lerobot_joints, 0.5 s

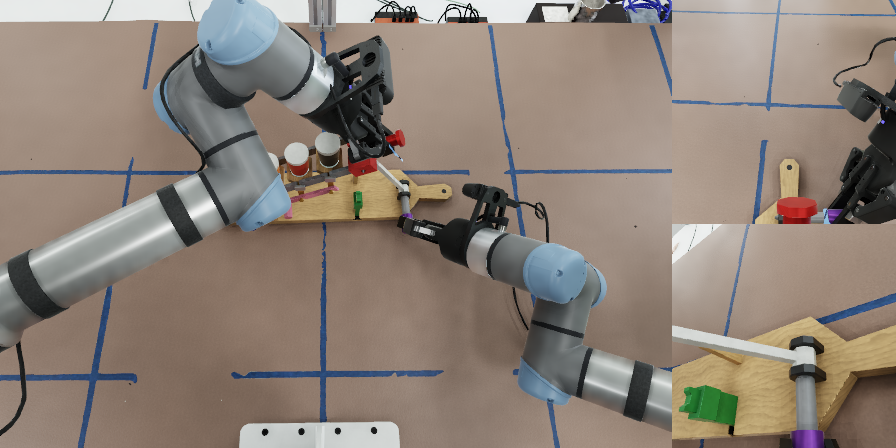R joints 25 -72 84 -19 83 83, 465 -169 33, 50 51 -70, 3 -82 -58, 24. L joints -40 -147 -69 -136 -127 4, 536 -103 214, 1 -62 -79, -100 -2 0, 18. Camera 173 -11 813, 35 -2 -94, -2 -100 2
{"right_j1.pos": 24.6, "right_j2.pos": -72.4, "right_j3.pos": 83.6, "right_j4.pos": -19.4, "right_j5.pos": 83.4, "right_j6.pos": 83.3, "right_grip.pos": 27, "left_j1.pos": -39.9, "left_j2.pos": -147.2, "left_j3.pos": -68.9, "left_j4.pos": -136.3, "left_j5.pos": -126.6, "left_j6.pos": 4.5, "left_grip.pos": 21}

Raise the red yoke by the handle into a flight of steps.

{"right_j1.pos": 24.6, "right_j2.pos": -72.4, "right_j3.pos": 83.6, "right_j4.pos": -19.4, "right_j5.pos": 83.4, "right_j6.pos": 83.3, "right_grip.pos": 0, "left_j1.pos": -39.9, "left_j2.pos": -147.6, "left_j3.pos": -68.6, "left_j4.pos": -135.4, "left_j5.pos": -126.9, "left_j6.pos": 4.7, "left_grip.pos": 46}
